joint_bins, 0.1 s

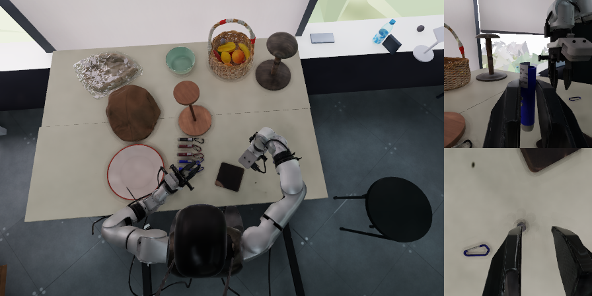R joints -93 -59 91 32 16 -32 80, 309 -175 80, -11 11 -99, 70 72 1, 25. L joints -26 61 -62 -16 -45 -44 3, 260 40 153, 60 -76 26, -78 -62 -1, 12. Camera 62 -43 989, 30 -1 -95, -1 -100 1

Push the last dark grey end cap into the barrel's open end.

133 133 129 141 120 117 121 80 128 128 128 128 128 128 128 0
